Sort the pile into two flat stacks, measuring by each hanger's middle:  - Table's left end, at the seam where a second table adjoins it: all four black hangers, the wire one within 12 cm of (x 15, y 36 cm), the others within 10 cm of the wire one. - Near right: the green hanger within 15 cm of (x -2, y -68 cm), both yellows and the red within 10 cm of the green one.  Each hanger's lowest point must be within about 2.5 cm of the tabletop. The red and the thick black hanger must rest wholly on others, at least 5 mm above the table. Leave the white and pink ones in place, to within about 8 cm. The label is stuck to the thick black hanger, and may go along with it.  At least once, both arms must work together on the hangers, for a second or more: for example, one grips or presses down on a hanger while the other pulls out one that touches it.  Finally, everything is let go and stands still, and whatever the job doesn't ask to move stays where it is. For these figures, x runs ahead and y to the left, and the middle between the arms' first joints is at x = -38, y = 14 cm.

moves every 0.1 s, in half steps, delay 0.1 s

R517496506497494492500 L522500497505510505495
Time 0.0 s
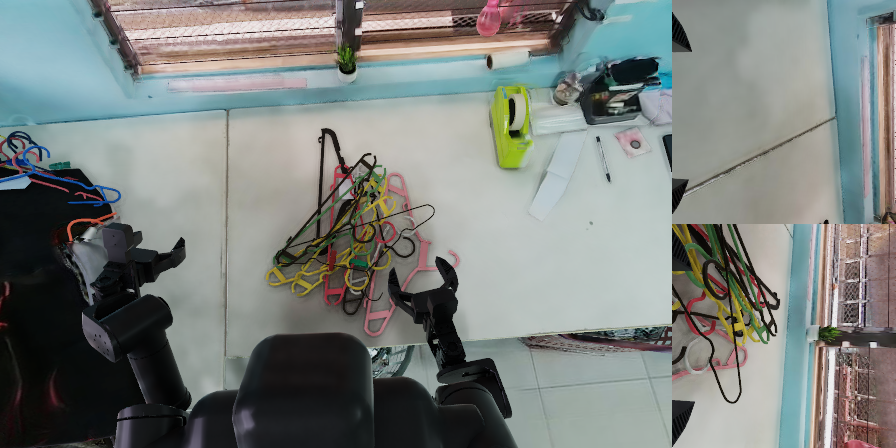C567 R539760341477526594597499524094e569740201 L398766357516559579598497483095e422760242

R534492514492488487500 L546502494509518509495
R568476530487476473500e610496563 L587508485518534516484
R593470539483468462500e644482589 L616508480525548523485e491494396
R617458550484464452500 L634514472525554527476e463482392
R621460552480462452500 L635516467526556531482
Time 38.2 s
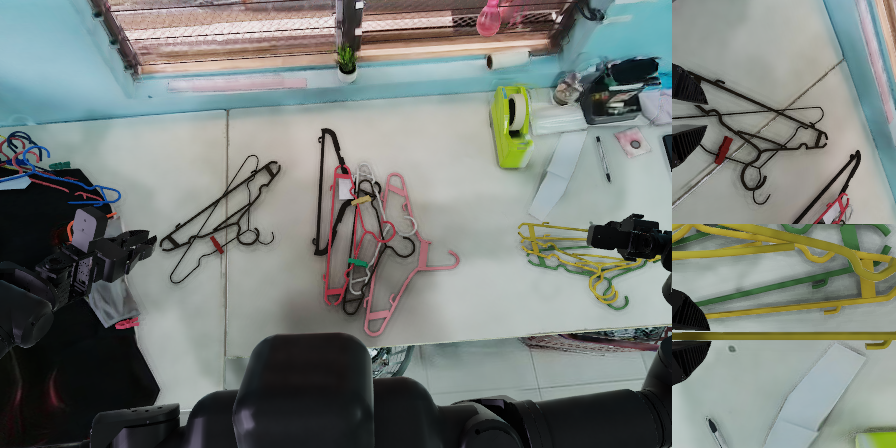C567 R663778360504589546514454588008e620689267 L396750347537570561586500449017e361663237

R518566484496500497493
R512550484496500497493e484518536
R507524491496500498514e491508521
R505510491496498497511
R505502495500500498509
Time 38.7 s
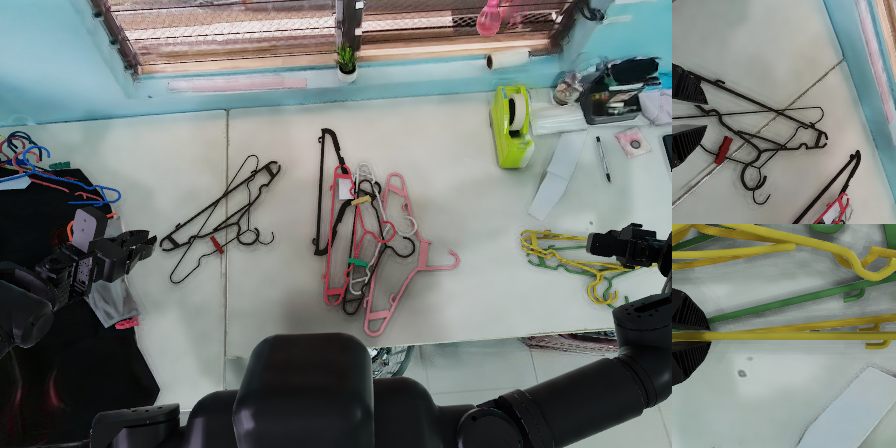C567 R665787358506590544513456589015e616692277 L396750347537570561586500449017e361663237

hold
hold
hold
R497480494
R495460489
R452450502503510508500
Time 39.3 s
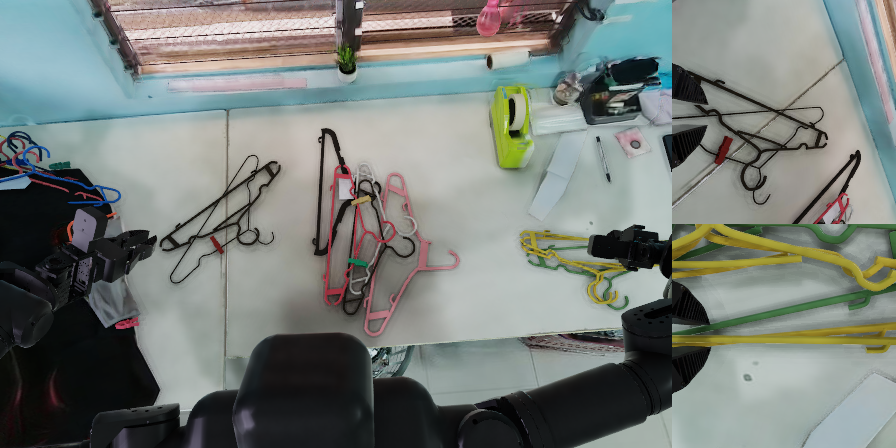C567 R666784356507590543513456589018e618691271 L396750347537570561586500449017e361663237

R409450517506518513500
R362452539510522519500
R350456542510524519500
R343474535508522519500
R349486531506524519500
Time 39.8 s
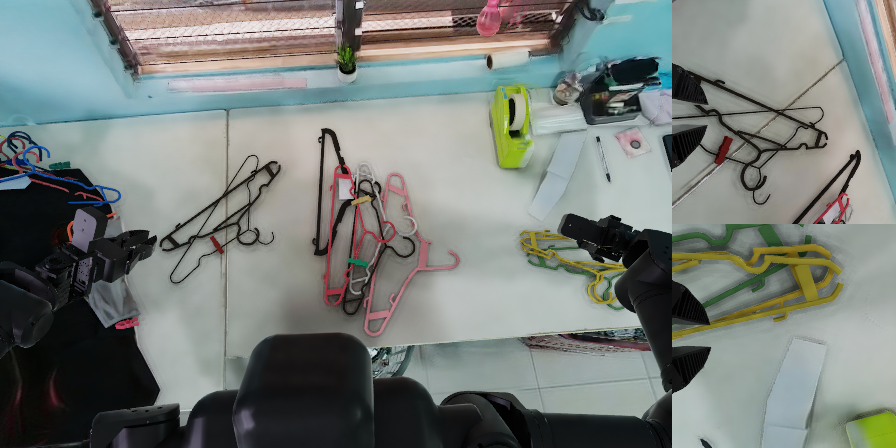C567 R638775361505589545539456581018e622690256 L396750347537570561586500449017e361663237

R350494526504526518500
R352496524502524516500
R353496520502524516500
R358496521502524516500
R360496521502524516500
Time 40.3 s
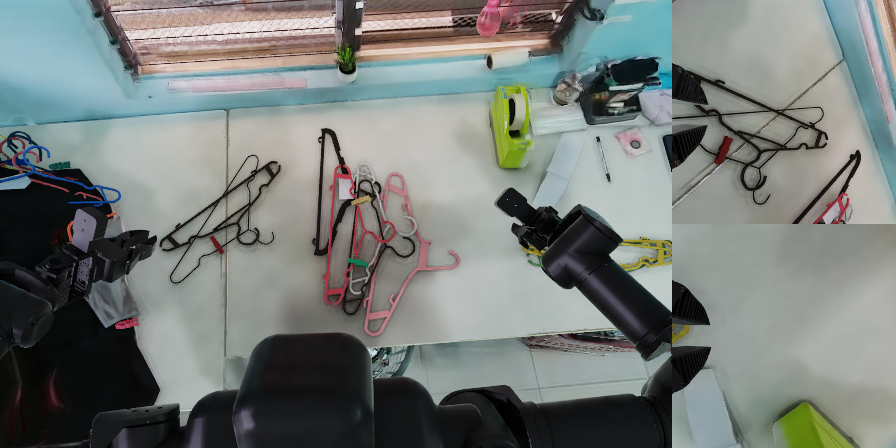C567 R600774368503588548566463565018e619684268 L396750347537570561586500449017e361663237

R364496525502526514500
R365500520502526514500
R364498525504526516500
R366500522502526516500e445486581
R364500523502526516500e439490580
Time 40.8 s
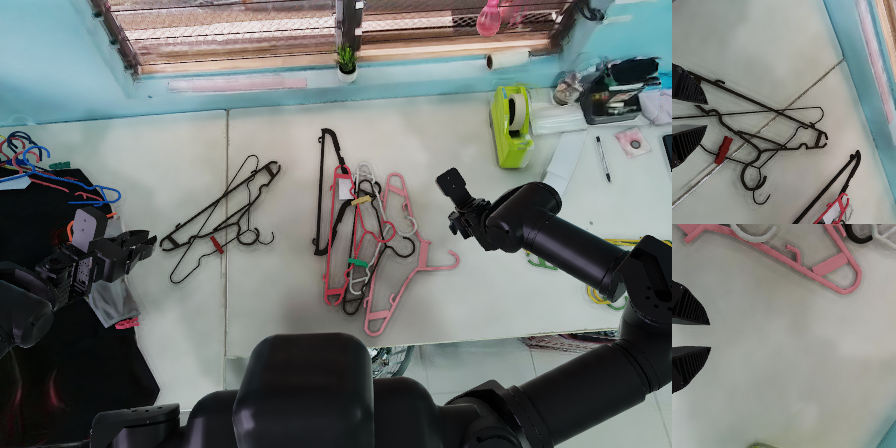C567 R564773374502587550585473544018e608677290 L396750347537570561586500449017e361663237

R366500522504528516500
R365502520502528516500
R364502521502526516500
R362500523504526518500
R362504521504528518500
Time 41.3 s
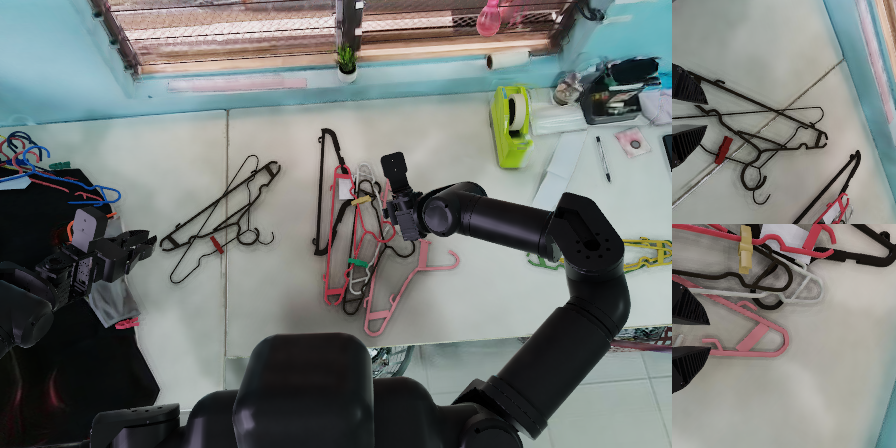C567 R529772380503585552597485519018e589679308 L396750347537570561586500449017e361663237

R362504521502528516500
R367514518502524516500
R378522521504524516500
R413528513501518512500
R438524508501512508500
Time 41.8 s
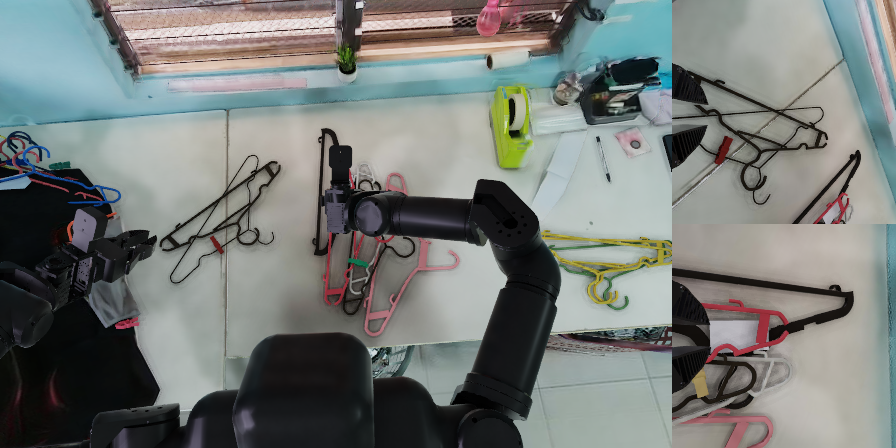C567 R498775385503584554600499497018e569687319 L396750347537570561586500449017e361663237

R474512505500508502500
R490506499
hold
hold
hold
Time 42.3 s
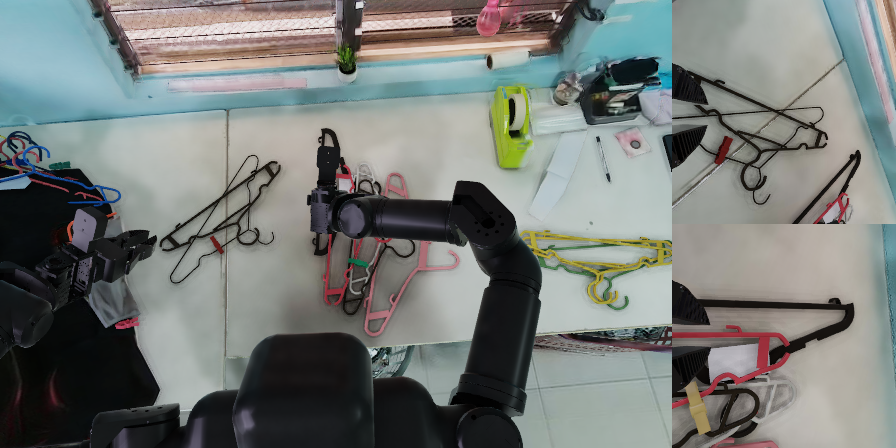C567 R495776386504584554600500493018e563691320 L396750347537570561586500449017e361663237

hold
R500522498
R500540498
R502546500
R503542506
R503532512
R503528512
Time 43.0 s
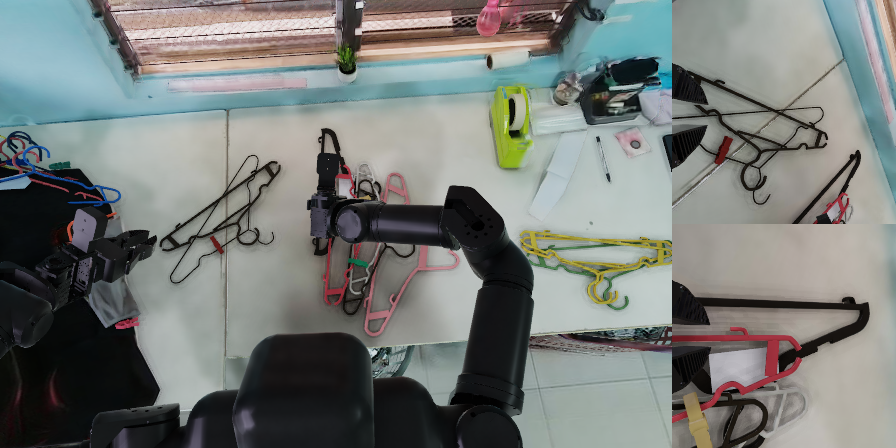C567 R494785387503584554600500493018e561695320 L396750347537570561586500449017e361663237

R503516508500498500483
R504508502500498500483
R504502500500500500489
R504502500500500500495
R504488500500500498495
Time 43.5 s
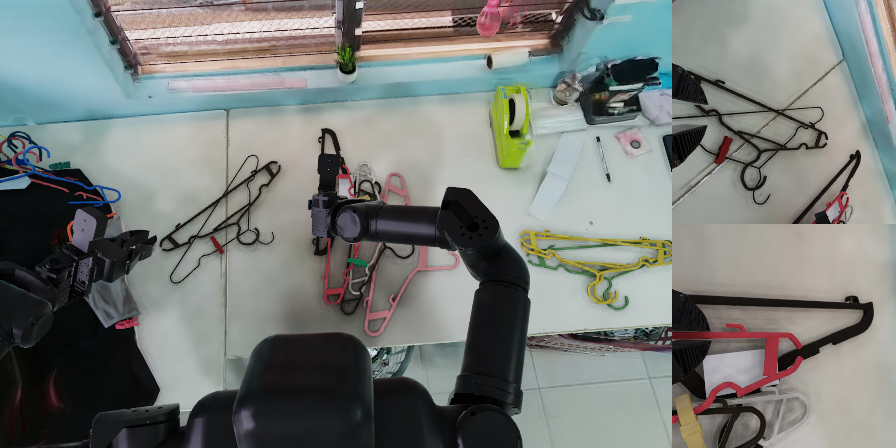C567 R494787388503584554600501494007e560695320 L396750347537570561586500449017e361663237

R504474500500500498495
R500448502
R498430504
R497434504
R497446504
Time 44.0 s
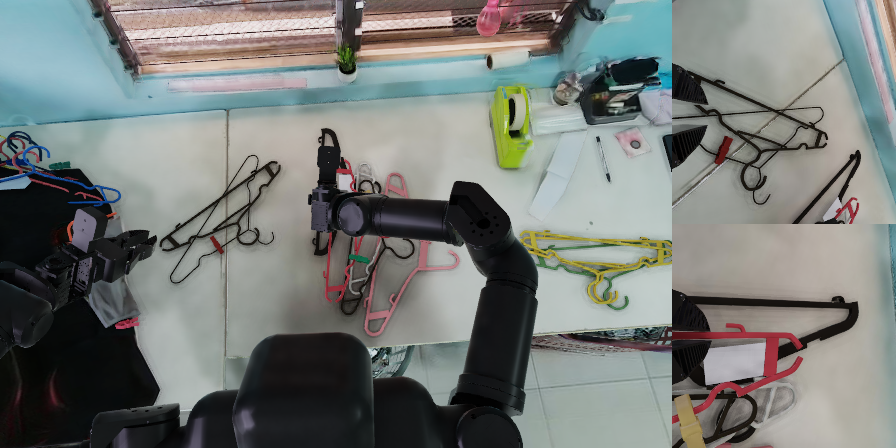C567 R495776388504584554600500494007e562691320 L396750347537570561586500449017e361663237

R498470500
R498486502
hold
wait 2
R522498499500504502495 L522506495496500502500
R544498497500508502495 L541510491494500503500
